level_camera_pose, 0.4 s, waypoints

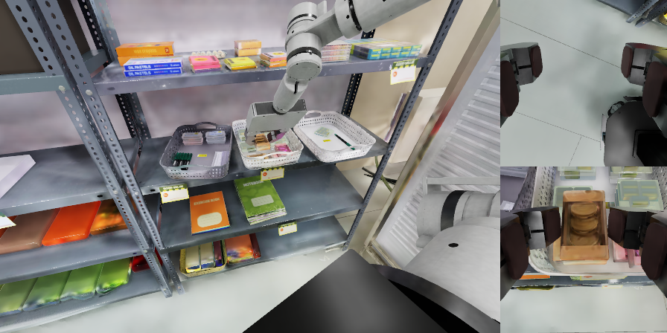R 36 436 734, -14 74 65, 98 2 19, 56. L -612 613 85, -14 96 25, 83 -3 55, 102. Base. Head -33 38. Camera 545, -1 61 79, 100 1 0
R509609433486574565598502519056 L347653271486596525583497555102 B500500500 E500500

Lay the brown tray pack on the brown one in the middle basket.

R509614434486574565598503518056 E501500
